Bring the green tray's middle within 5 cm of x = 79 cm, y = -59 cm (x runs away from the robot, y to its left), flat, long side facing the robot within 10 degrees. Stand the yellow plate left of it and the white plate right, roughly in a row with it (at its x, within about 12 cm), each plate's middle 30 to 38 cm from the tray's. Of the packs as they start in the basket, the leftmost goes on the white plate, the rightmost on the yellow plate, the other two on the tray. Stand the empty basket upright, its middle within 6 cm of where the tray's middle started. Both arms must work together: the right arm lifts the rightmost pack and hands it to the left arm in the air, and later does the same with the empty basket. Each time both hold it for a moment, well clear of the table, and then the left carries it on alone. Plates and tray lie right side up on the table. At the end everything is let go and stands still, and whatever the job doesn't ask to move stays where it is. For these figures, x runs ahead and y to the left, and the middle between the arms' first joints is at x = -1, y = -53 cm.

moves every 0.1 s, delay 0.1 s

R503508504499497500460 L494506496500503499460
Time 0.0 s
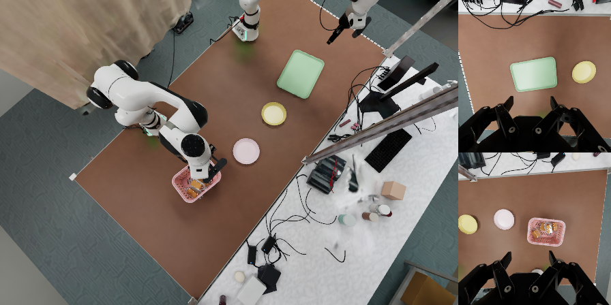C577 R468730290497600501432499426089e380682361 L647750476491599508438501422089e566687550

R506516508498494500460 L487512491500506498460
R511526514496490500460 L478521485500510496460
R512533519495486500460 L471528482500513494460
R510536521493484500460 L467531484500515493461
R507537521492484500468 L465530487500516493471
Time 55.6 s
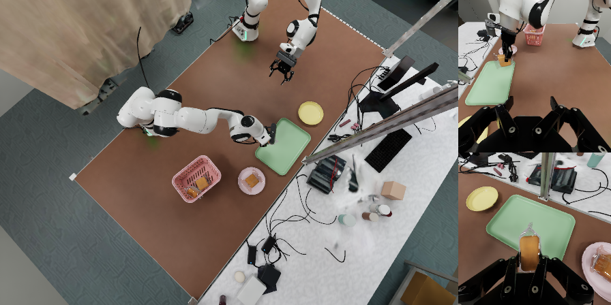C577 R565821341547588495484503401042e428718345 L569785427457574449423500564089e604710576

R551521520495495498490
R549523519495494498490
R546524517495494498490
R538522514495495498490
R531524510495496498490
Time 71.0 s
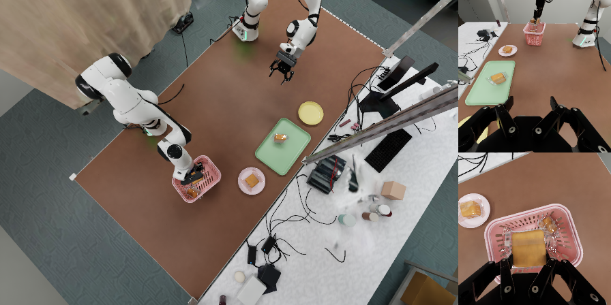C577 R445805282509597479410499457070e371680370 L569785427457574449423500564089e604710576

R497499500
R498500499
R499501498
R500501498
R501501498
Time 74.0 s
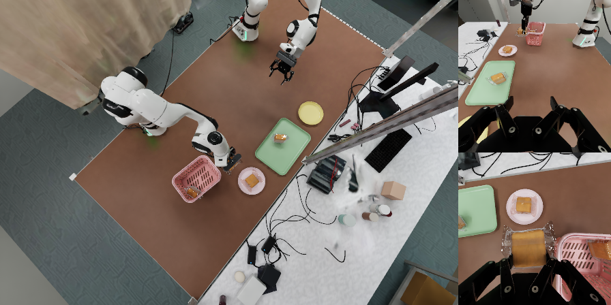C577 R499809304517597484429501429070e393687354 L569785427457574449423500564089e604710576

R549519509499494500490
R549521509498494500490
R549521509498494500490
R550522510498494500490
R550522510498494500490
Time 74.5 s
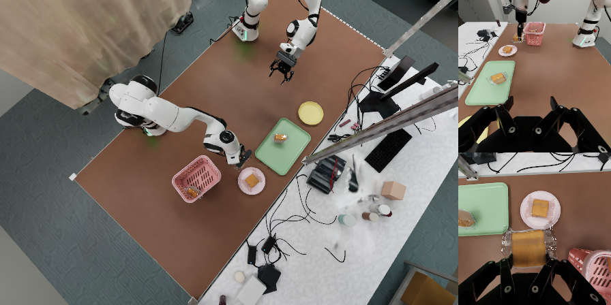C577 R514815309519597487437502422070e403694347 L569785427457574449423500564089e604710576

R550522509498494501490
R550523509498493501490
R550523508498493500490
R550523508497492500490
R550524508497492500490
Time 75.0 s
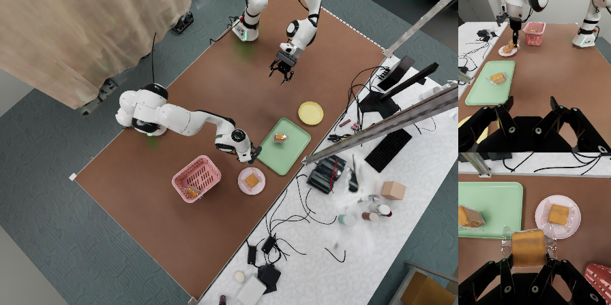C577 R530821315521597489444503417070e414703343 L569785427457574449423500564089e604710576

R550524509497491501490
R550524509497491501490
R551524509497490500490
R551524508496490500490
R551525508496490500490
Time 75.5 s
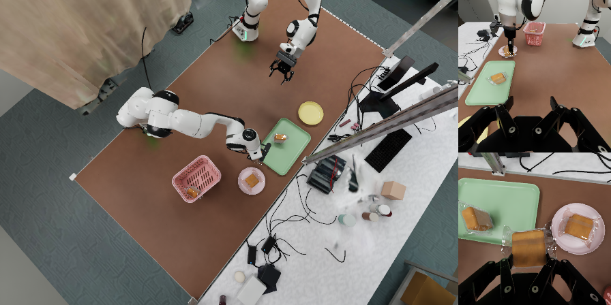C577 R545828320522597492454503412070e424715342 L569785427457574449423500564089e604710576

R552525509496490500490
R550527509496491500490
R546528508496492500490
R537526505496494500490
R530526502496495500490
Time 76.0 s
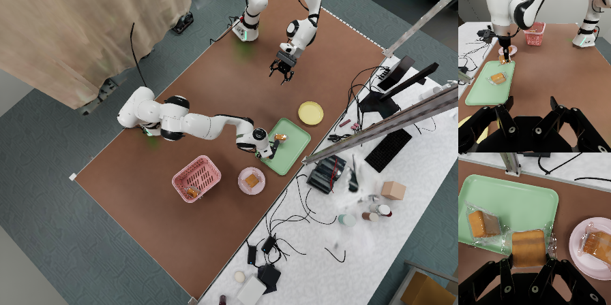C577 R559835325523597495462504407070e433728342 L569785427457574449423500564089e604710576

R524524499496496500490
R520522499496496500490
R517519499496497500490
R514515500495497500490
R511514501495498500490
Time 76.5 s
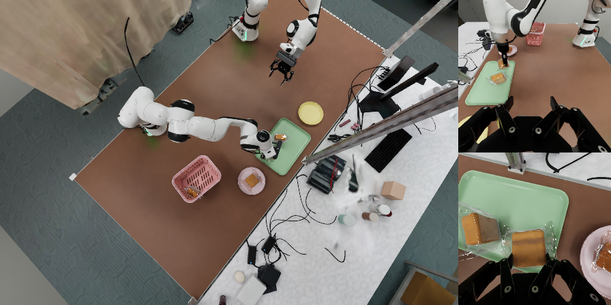C577 R564842325524597496465504406070e437737343 L569785427457574449423500564089e604710576

R509513501495498500490
R508514500495498500490
R508514499495498500490
R508514499495498500490
R507511499495499500490
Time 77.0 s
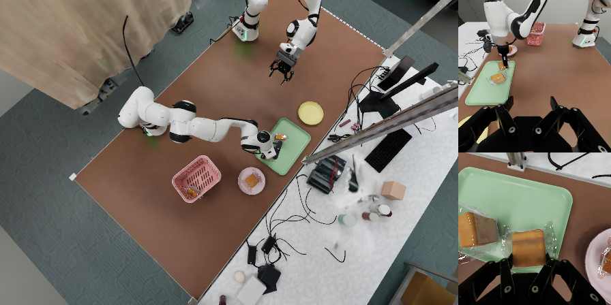C577 R564845326524597496466505406070e438740343 L569785427457574449423500564089e604710576

R507509500495499500490
R507506500495499500490
R507505500495498500490
R506505500495498500490
R506505500495498500490
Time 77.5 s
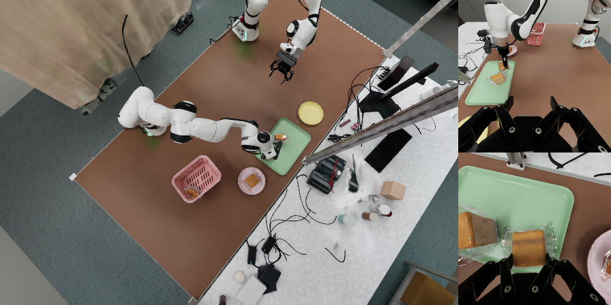C577 R565845326524597496466504406070e439742343 L569785427457574449423500564089e604710576

R504505500496499500490
R503504499497500500490
R502502498
R501500498
hold
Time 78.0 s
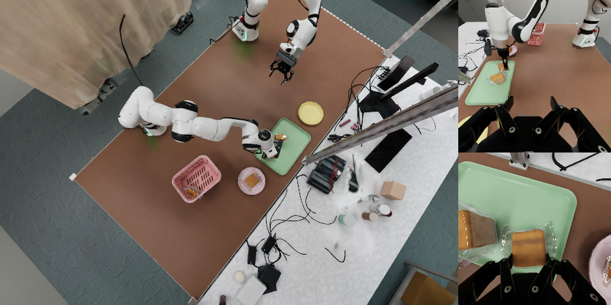C577 R566847326524597492468500405070e439743345 L569785427457574449423500564089e604710576

hold
hold
hold
hold
R499500501500500500520
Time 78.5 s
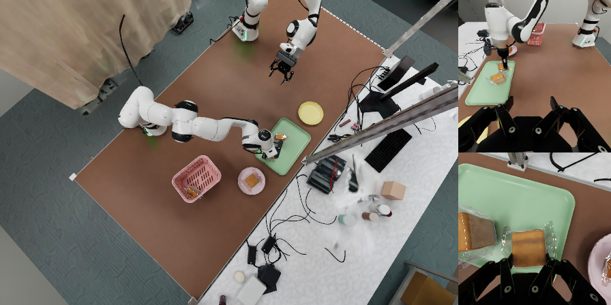C577 R566847325524597492467501406070e440743345 L569785427457574449423500564089e604710576

R499500501500500500520
R499500501500500500520
R499499501500500500512
R497490501
R496480502
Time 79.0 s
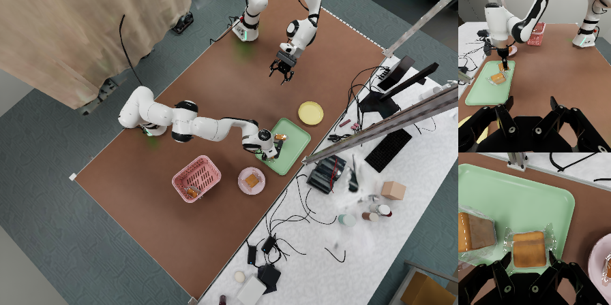C577 R566847325524597492466501406089e439742345 L569785427457574449423500564089e604710576

R492462502
R486447502
R475445499500500503500
R464449496501501504500
R454462491501502505500
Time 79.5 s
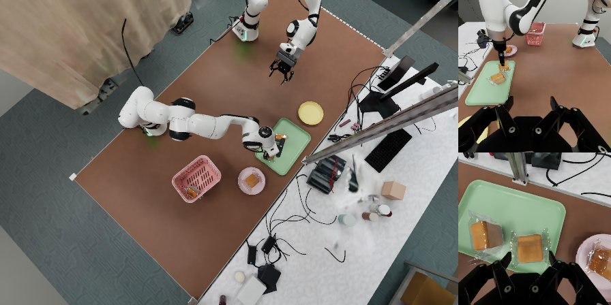C577 R566831324526596489466499406089e436734345 L569785427457574449423500564089e604710576

R447474488501503506500
R442483487501503506500
R441486487501503506500
R442486487501503506500
R443485487501504505500
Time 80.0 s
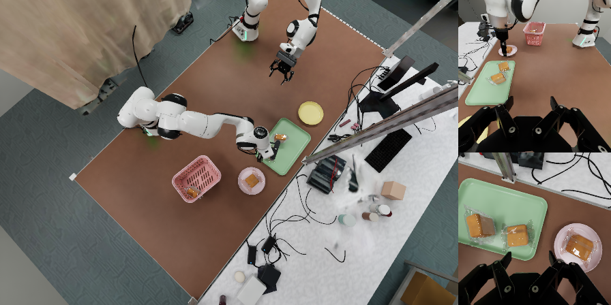C577 R551824315520597486463494407089e428719342 L569785427457574449423500564089e604710576

R444484487500504504500
R444484487500504504500
R445484487500504504500
R445484487500503504500
R446485487501503504500
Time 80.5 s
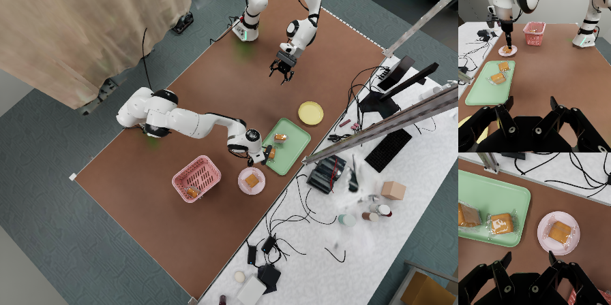C577 R535819307513597482459489410089e419709342 L569785427457574449423500564089e604710576

R446485487501503503500
R446485487501503503500
R447485487501503503500
R447485488501502504500
R448485488501502504500
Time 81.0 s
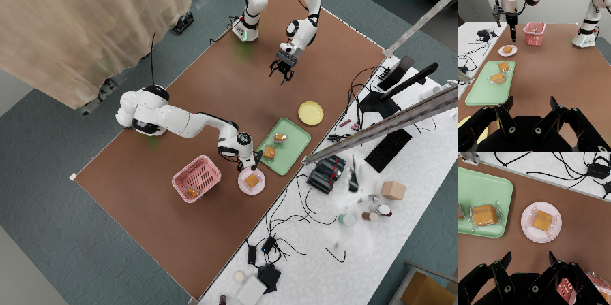C577 R520814298508597479454485413089e410701343 L569785427457574449423500564089e604710576

R448485489501501504500
R447486489501501504500
R446487489501501504500
R446488488501500504500
R446490489502500504500
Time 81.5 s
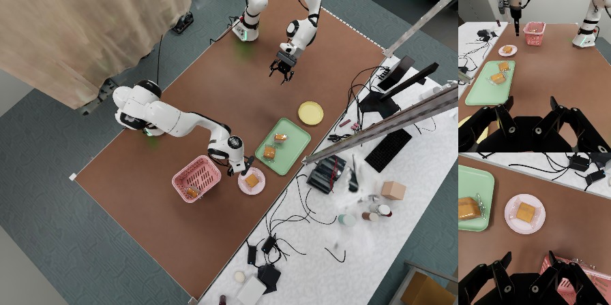C577 R506810290504597476450481416089e403695345 L569785427457574449423500564089e604710576

R446491489502500504500
R447493489502500504500
R447494489502500503500
R448496489502500503471
R449497489502500502471
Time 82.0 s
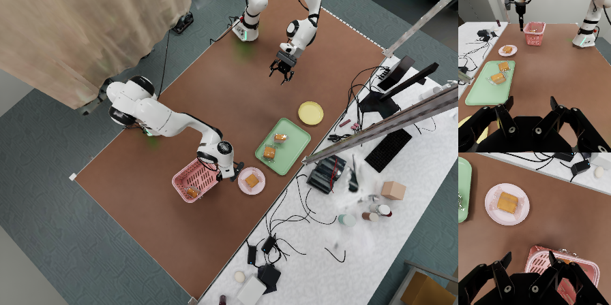C577 R487807281497596474448476418087e395690348 L569785427457574449423500564089e604710576

R450499489502499502473
R452500489502499501483
R453501489501499501493
R454502489
R454502488501498500500
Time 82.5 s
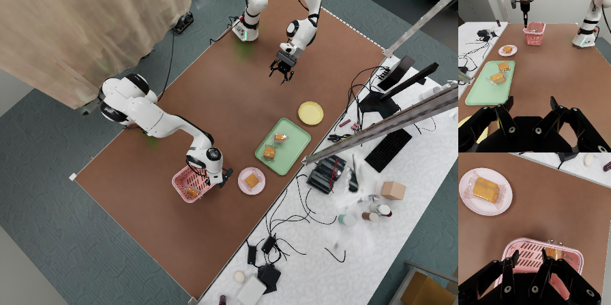C577 R470808273493596473446474420059e390687350 L569785427457574449423500564089e604710576

R454502487501498500500
R453502486500498501500
R454502486
R454502485500498501500
R456502486
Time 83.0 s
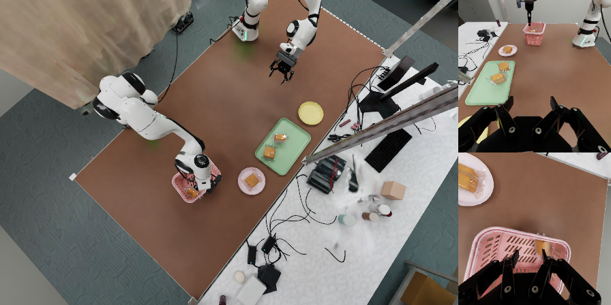C577 R454809265490596473444472422059e385685351 L569785427457574449423500564089e604710576

R467501491
R472501493499497500500
R475500494499497500500
R477500495499497501500
R478500495499496500500
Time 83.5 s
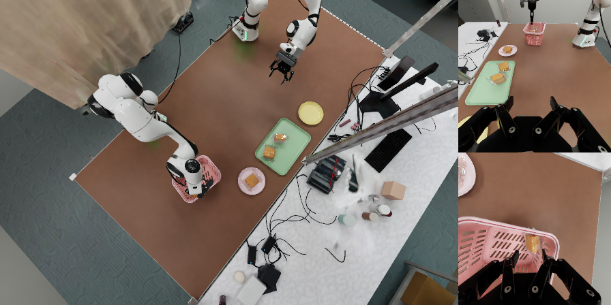C577 R443810260488595473443471423059e382685351 L569785427457574449423500564089e604710576

R483500497500496500500
R485500498500496500500
R487500499500496500500
R487500499500496500500
R487500499500496500500
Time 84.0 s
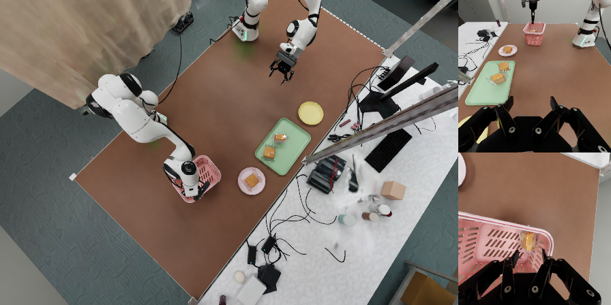C577 R439810258487595473443470423059e382684351 L569785427457574449423500564089e604710576

R487499498500496500500
R488499499500496500500
R490499500500496499500
R493499501500496499500
R494499502500496499500
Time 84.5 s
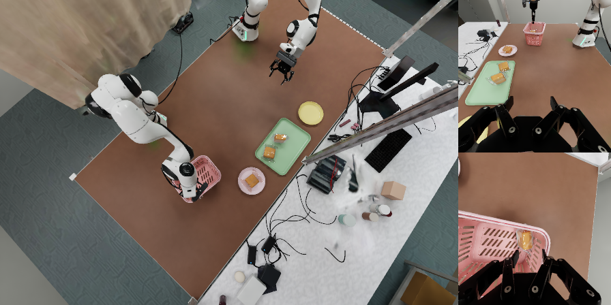C577 R436810257486595473443470424059e381684351 L569785427457574449423500564089e604710576

R495499503500496499500
R495499503500496499500
R495499503500496499500
R496499503500497500500
R497499503
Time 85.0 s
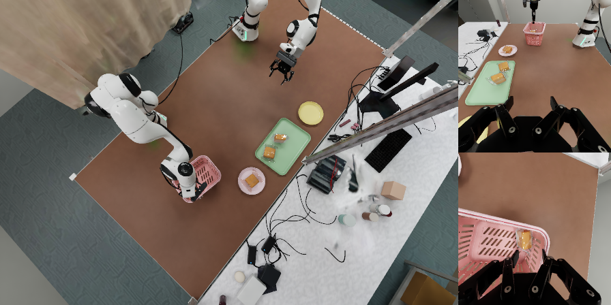C577 R435810257488595472445470422059e380684351 L569785427457574449423500564089e604710576

R500499503
R501500502
hold
hold
hold
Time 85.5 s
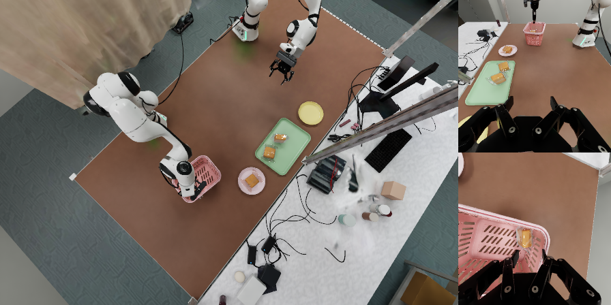C577 R435810258488595472446470422059e380684352 L569785427457574449423500564089e604710576

hold
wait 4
R503509499500499501515
R505517500500497502515
R508529499501495503512
R510539499501495504500
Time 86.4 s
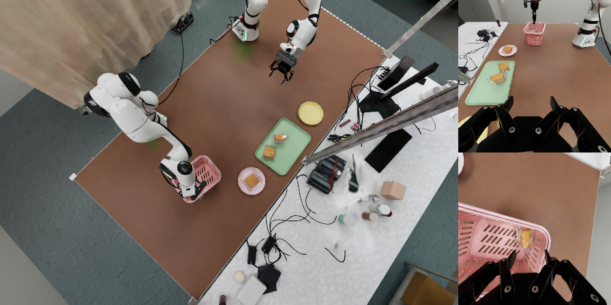C577 R435812258487595472448469421073e380684351 L569785427457574449423500564089e604710576

R510546496501497503500
R510548492
R510545488
R509541485
R508534484
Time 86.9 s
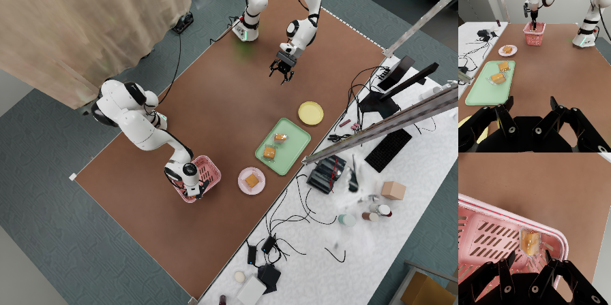C577 R437828258486595473453470417075e386689342 L569785427457574449423500564089e604710576

R508528485
R508524487
R507522488
R507521489
R506521489
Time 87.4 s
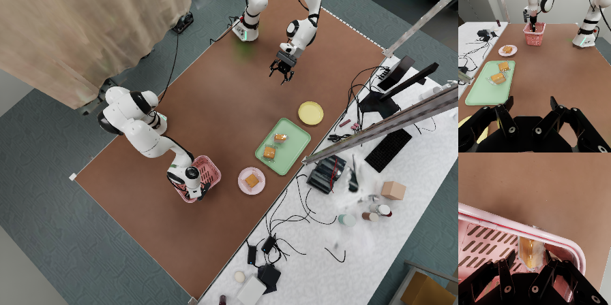C577 R438837256486595473453470417075e390693335 L569785427457574449423500564089e604710576

R505516490
R505511491498502501500
R504506492498502501460
R504503492498502501460
R503502493498502501460
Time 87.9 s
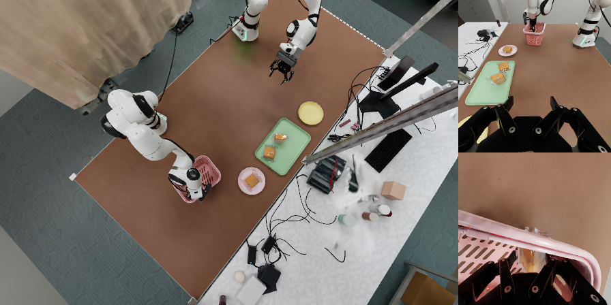C577 R438840255486595473453470417062e392696333 L569785427457574449423500564089e604710576

R503503494498502501460
R502503496498501501460
R501504497499501501460
R500496500500501501460
R498487503500501501460
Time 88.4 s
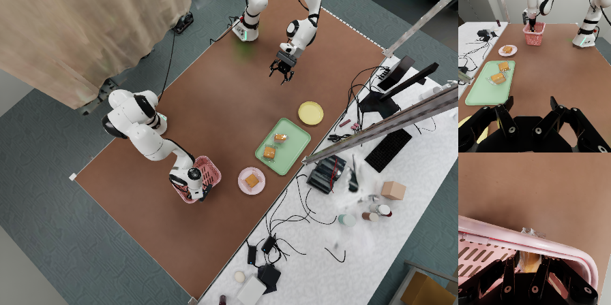C577 R439840253486595471452468418052e392695333 L569785427457574449423500564089e604710576

R496472507
R495456511
R494438516
R492426521
R488421527
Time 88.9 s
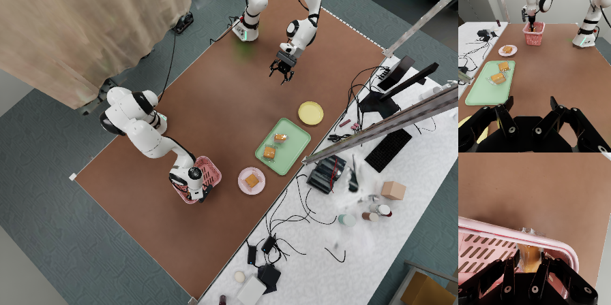C577 R440829253484594470450466420052e389692339 L569785427457574449423500564089e604710576

R485421530503498500490
R483425532503498500490
R483430532503497500490
R484444529503497500490
R486457527504497500490
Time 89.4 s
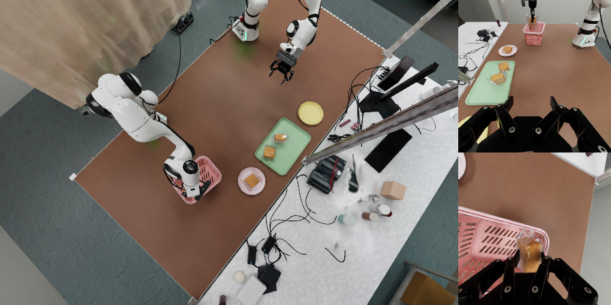C577 R438802257484594469450465421052e381684353 L569785427457574449423500564089e604710576

R488475524504497500490
R491487521504497500490
R492495518504497500490
R493498517504497500490
R494497516504497500490
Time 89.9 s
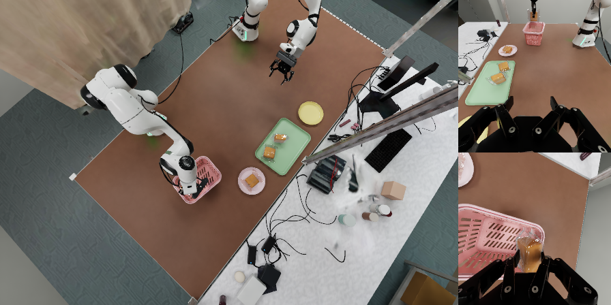C577 R437797259484594469450465421052e377682359 L569785427457574449423500564089e604710576

R495496515504497500490
R495495512503498500490
R495495508
R496497504
R497499501
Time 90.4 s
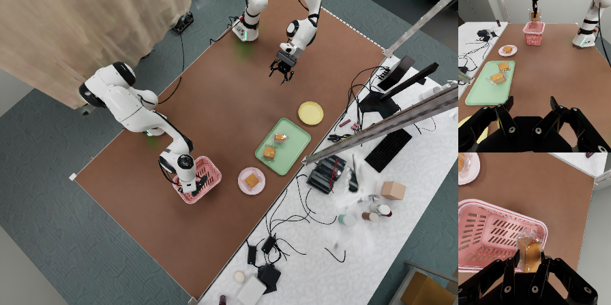C577 R436796263485595472452468418051e376681361 L569785427457574449423500564089e604710576

hold
R500502498
R501501498
R502501498
R502501498
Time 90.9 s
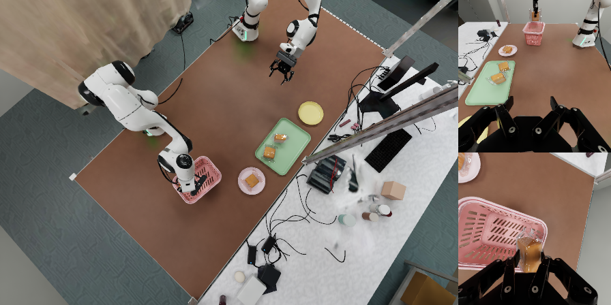C577 R435796263485595472452468418051e375681362 L569785427457574449423500564089e604710575

R502501498
R502501498
R502501498
R502501498
R508501506501500499490 L494500493
R514501513503500497490 L487501486499499501500
R522501523506501496490 L477501475
R526500530507501495490 L470502465499498503500
R528499535508501495490 L467504459500498504500
R529497537508501495490 L469504455500497504500
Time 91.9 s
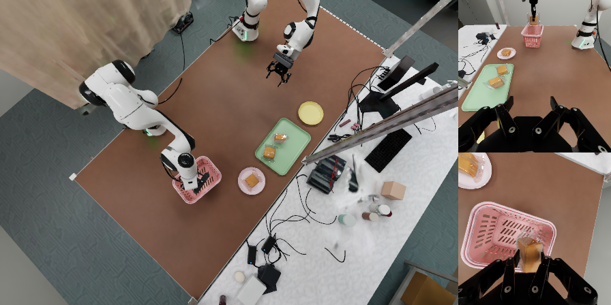C577 R441797270489597478449476417051e376681363 L563785423455573448424500565089e603709571

R528495537508501495490 L471504454500496503500
R528494537508501495490 L472504454500496503500
R527493537508501495490 L472505455500496503500
R526494537508501495490 L472505455500496504500
R526494537509501495490 L472506455500496504500
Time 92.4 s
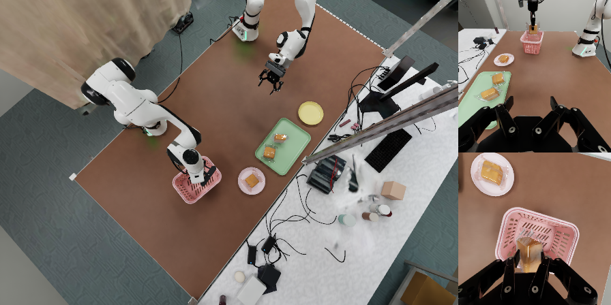C577 R454798285497599490446490416051e376681364 L549785408453569446423498564089e600710554

R526494538509501495490 L472507456501496504500
R526494537508501494490 L471508456501496504500
R526494537508501494490 L470508456501496504500
R526495537508501495490 L469509456501497504500
R526495537508501495490 L469510457501497504500
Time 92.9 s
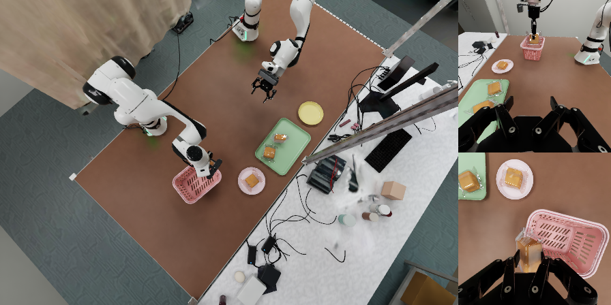C577 R465797299505600502444505417051e377681365 L538785394452567443422497563089e595712540

R526495537509501495490 L468512457501497505500
R527496537509501495490 L468514457501496505500
R527496536509501495490 L471515461502497506500
R527497536509501495490 L473517465502497506500
R528499536509501495490 L482518475502498505500
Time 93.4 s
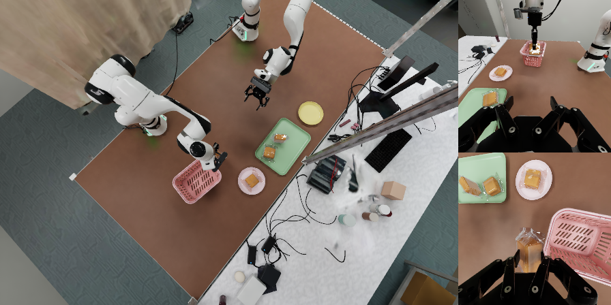C577 R476796314513598513444518420051e378681366 L527783381451565441421497562089e589714528

R529500535509501495490 L490520483503498504500
R530501535509501495490 L495521490503498504500
R531501534508501494490 L498521494503498504500
R531501533508501494490 L497521495504498504500
R532502532508501494490 L496521496504498503500
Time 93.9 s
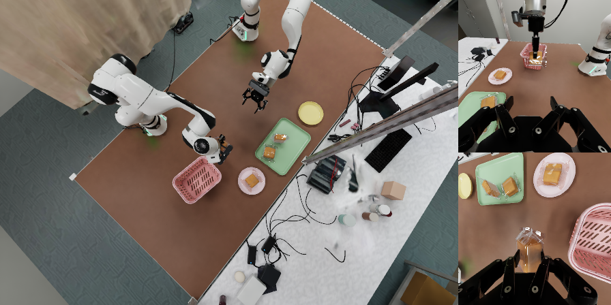C577 R486796329521595525444532423051e380681366 L526783378451564441421496561089e587717524

R532502532508502494490 L495518496503499503500
R533503531508502494490 L495512497
R533503531507502494490 L497505498
R533503531507502494490
R534503532507502494490 L502498500
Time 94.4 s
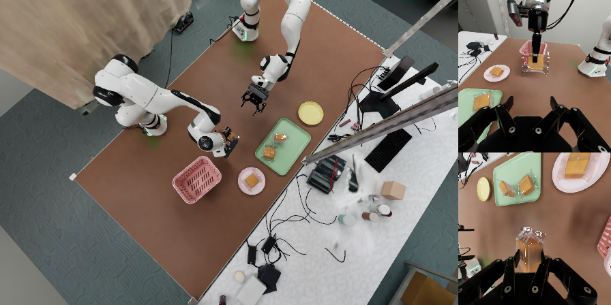C577 R497795342528589535446545429051e384682365 L524788377449564442421491560089e587720522

R534504532508502493490 L502498501
R534504532508502493490 L501498501
R532504529507502494490 L500499502
R524504520504502496490 L500499502
R521504516503502497490 L500499502
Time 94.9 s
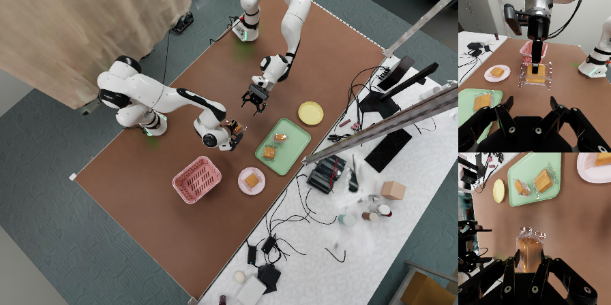C577 R507795356535582544449557435051e388683364 L524788376449564442421492560089e587720522

R519504514503502497490 L500499502
R519503514503502497490 L500499502
R517504512503502497490 L500499502
R514504508502501498490 L500499502
R512504506 L500500502
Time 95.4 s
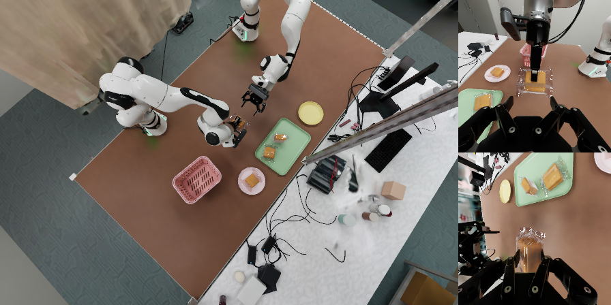C577 R512795362539579548450562439051e391684363 L524788376450564442421492560089e587720522

R511504505501501498490 L500500502
R511504506 L500501502
R511504506 L500501502
R510504506500502499490 L500502502
R510504505 L500501502
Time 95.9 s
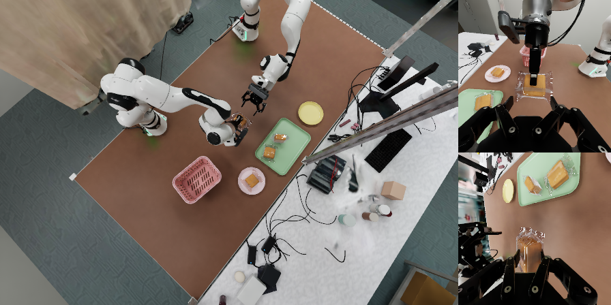C577 R515795364540577550451564441051e392685363 L524788376450564442421492560089e587719522

R507504502
R506504500
R505504499
R504504498
R504504498
R504504498
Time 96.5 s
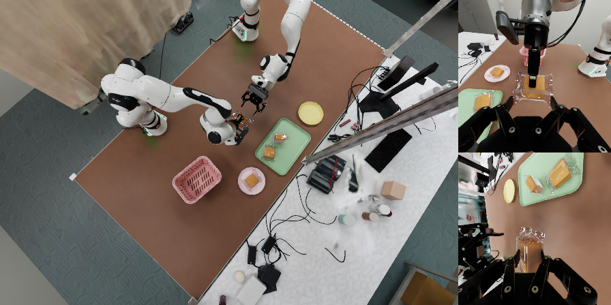C577 R516796365541576550451564441051e393685363 L524788377450564442421492560089e587719522

R503503499
R502502499
hold
hold
hold
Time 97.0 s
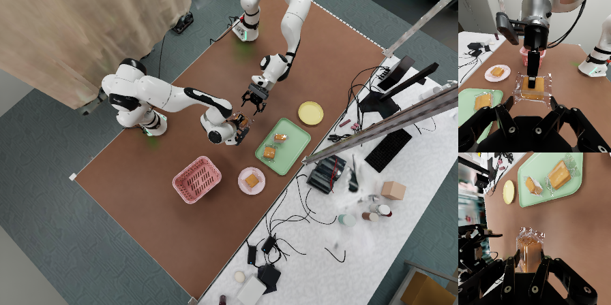C577 R517797365541577549451564441051e393685362 L524788377450564442421492560089e587719522

hold
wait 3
L496504495499501499500
L493508490
L487515482498502499500
L483521475498503499500
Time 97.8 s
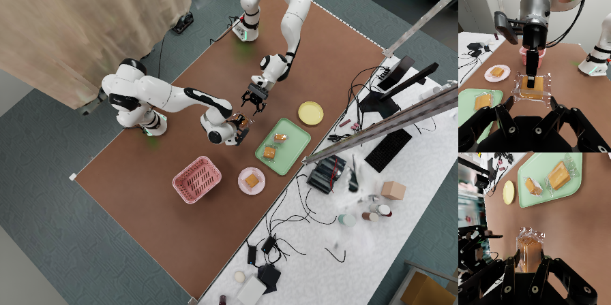C577 R517797365541577549451564441050e393685362 L524789377450565443421493561089e586720521

L485517475497502499500
L485517473497502501500
L486517474497501501500
L490515477
L490515478
